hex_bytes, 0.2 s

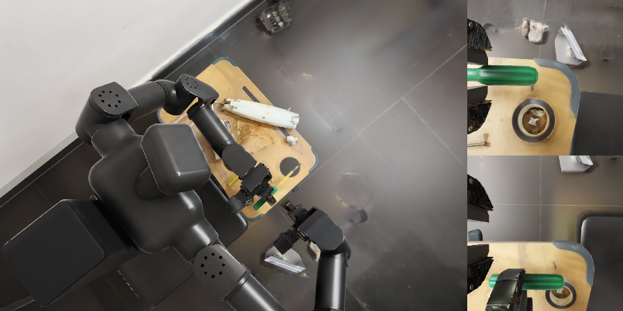R 207 1351 -31, -13 98 16, -65 -21 73, 25. L 124 1395 19, 22 95 -22, -67 31 67, 24. Camera 1460, 0 99 12, 100 0 0

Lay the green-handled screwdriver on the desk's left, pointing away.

800800800800800800B1480581581B7F38027FDE84
